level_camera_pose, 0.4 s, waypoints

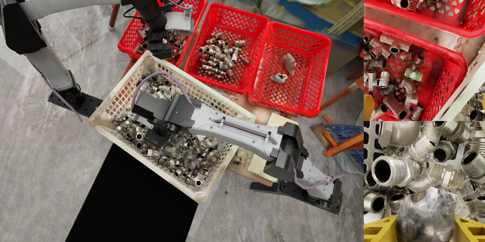R -78 682 149, -33 94 -3, 41 17 90, 42. L -39 588 438, 29 95 8, 0 9 -100, 93. Camera 769, 1 96 27, 100 -1 0
R481671287467594497541517590042 L490647360529595508500509400093

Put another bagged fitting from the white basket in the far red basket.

R480661289461592501540516590000 L490647360529595508500509400094
